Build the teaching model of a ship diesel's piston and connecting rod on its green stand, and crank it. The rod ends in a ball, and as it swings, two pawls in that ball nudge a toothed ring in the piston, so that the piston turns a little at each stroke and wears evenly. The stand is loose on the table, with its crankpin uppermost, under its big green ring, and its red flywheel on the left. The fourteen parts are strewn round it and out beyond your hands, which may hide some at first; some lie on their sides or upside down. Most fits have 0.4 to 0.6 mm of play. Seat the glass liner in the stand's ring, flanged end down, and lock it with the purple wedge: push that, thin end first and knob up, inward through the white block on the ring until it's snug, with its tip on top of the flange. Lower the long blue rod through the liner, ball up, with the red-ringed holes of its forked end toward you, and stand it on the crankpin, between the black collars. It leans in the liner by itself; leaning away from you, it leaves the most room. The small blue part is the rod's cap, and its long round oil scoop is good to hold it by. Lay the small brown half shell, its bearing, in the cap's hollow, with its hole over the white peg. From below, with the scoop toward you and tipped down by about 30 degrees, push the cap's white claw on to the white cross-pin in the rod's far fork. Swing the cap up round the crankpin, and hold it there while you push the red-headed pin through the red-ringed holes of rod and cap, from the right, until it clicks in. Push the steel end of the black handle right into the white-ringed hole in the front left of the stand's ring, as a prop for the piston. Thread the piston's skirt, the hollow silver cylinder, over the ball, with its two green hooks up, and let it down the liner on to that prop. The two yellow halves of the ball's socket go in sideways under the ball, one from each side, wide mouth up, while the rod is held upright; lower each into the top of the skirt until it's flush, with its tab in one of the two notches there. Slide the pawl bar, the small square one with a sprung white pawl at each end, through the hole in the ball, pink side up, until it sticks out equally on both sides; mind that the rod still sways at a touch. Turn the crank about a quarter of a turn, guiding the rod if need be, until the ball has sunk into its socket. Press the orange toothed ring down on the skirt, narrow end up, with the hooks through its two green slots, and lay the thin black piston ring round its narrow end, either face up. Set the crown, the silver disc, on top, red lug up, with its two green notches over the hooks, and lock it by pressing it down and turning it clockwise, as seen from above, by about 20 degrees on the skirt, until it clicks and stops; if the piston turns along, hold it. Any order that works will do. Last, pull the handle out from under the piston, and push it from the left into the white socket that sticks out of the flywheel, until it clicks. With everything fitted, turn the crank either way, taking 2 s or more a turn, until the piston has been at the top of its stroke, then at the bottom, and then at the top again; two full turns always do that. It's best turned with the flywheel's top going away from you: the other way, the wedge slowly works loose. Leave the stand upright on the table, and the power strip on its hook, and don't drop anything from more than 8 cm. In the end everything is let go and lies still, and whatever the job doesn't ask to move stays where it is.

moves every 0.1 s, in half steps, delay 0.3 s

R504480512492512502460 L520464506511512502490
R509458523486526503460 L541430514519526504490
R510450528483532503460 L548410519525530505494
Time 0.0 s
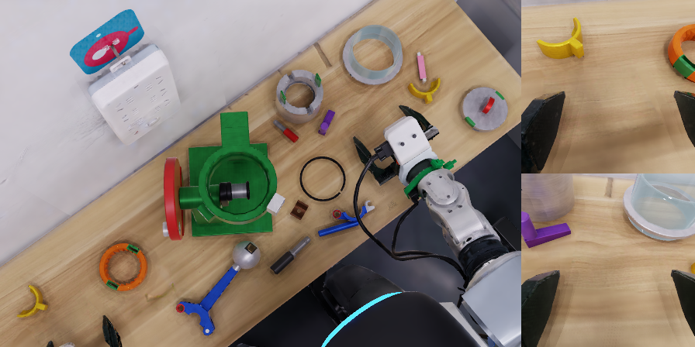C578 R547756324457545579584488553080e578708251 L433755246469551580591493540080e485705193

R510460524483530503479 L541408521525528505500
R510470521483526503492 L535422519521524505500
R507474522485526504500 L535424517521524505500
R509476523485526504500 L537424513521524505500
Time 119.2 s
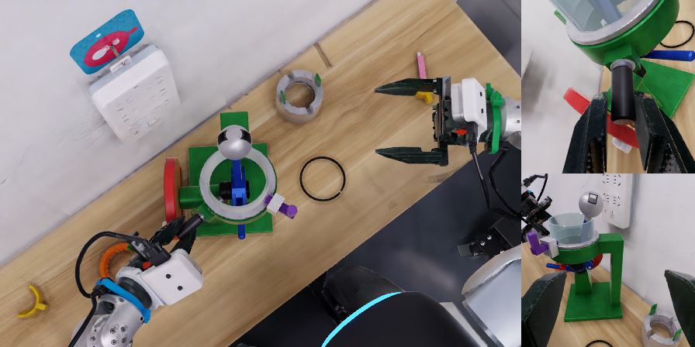C578 R537701309400502506506501600072e596666284 L476718281551542575556549433016e462687201

R471550524489536485500 L486490478500500500511
R471548524489534485500 L466486455
R472548522490534486500 L461474447501492488540
R471548524490536486500 L467466456504486476540
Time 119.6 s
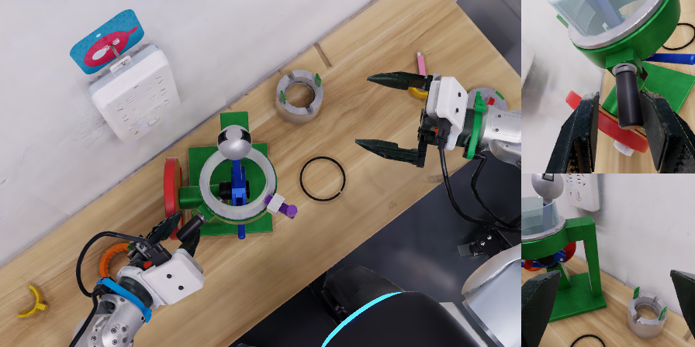C578 R533708315404512526527505596078e595667284 L476718281551542575556550434029e462686200

R471548524490536486500 L475464463508480467527
R471546524490534486500 L477464470509476462508
R471546524491534484500 L479464471510474461500
R471546524491534484500 L478462472509474462500
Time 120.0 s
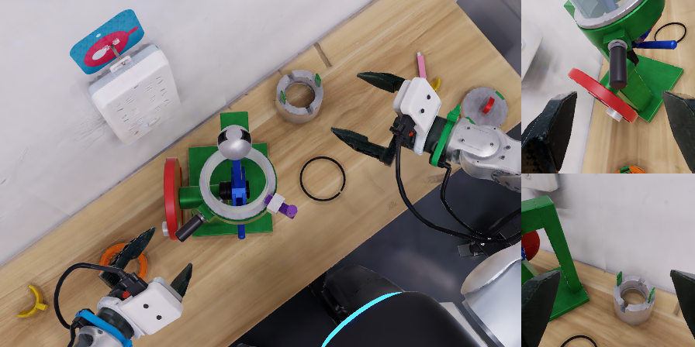C578 R529717320414522547549508587078e594672285 L471715272551538577563544436065e462682193

R473544525491534484500 L480464472509474462500
R475544526491536484500 L480464472511474464500
R485528519494524488500 L485474483507482476500
R487526515494522491500 L486474485508484478500
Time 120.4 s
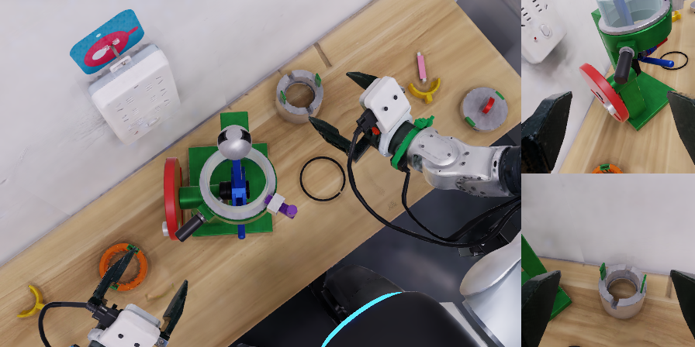C578 R524725324429532563568508573078e590678287 L468710266546524586581529449069e464679187

R486522520496522492500 L487478484505484479500
R481522521496522492500 L488482479504484476500
R489510516499514494500 L491484489505490486500
R488506514499512497500 L492488490504492488500
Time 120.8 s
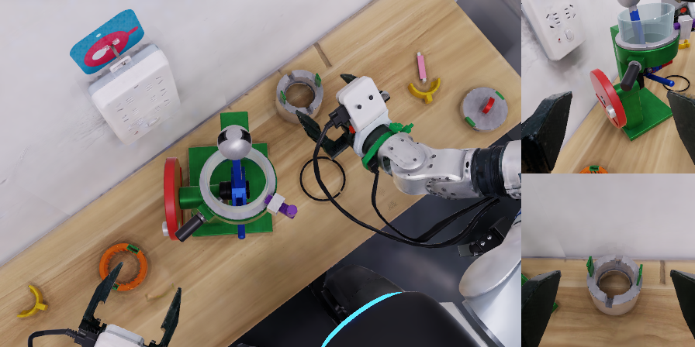C578 R522732327443541571579505561078e585684288 L466706262538513591590517460069e466676183

R486504513498512499500 L494492488501492488500
R482506512498512499500 L493494485499492487500
R485504511499510497500 L494494488501492488500
R485504511499510497500 L494494488501492488500
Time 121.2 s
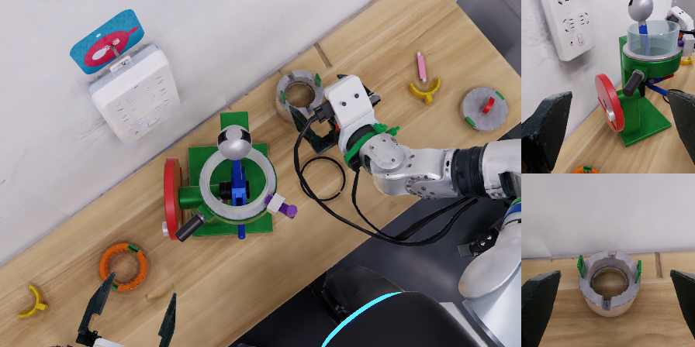C578 R520736329452545576585503552078e581688289 L465704260533507594594509466069e467675181

R485502511498510499500 L494494488501492488500
R483500510500508500500 L494494488501494491500
R487496508 L496498492501496496500
R488492504 L499500494
